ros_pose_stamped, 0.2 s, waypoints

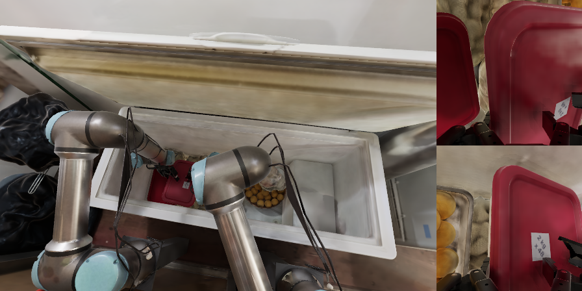R 381 210 297, -27 46 -85, 13 89 44, 71. L 384 339 287, -48 -50 -72, -3 -81 58, 69. Camera 182 -47 1456, 36 12 -92, 15 -99 -7
right_pose: {position: {x: 0.3805, y: 0.2102, z: 0.2966}, orientation: {x: -0.031, y: -0.960, z: -0.236, w: 0.146}}
right_gripper: {position: 0.0707}
left_pose: {position: {x: 0.3840, y: 0.3389, z: 0.2874}, orientation: {x: 0.923, y: -0.092, z: -0.232, w: 0.294}}
left_gripper: {position: 0.0692}

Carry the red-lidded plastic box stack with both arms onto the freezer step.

right_pose: {position: {x: 0.3850, y: 0.2009, z: 0.3219}, orientation: {x: -0.027, y: -0.961, z: -0.236, w: 0.143}}
right_gripper: {position: 0.0306}
left_pose: {position: {x: 0.3875, y: 0.3224, z: 0.3085}, orientation: {x: 0.921, y: -0.090, z: -0.229, w: 0.302}}
left_gripper: {position: 0.0294}
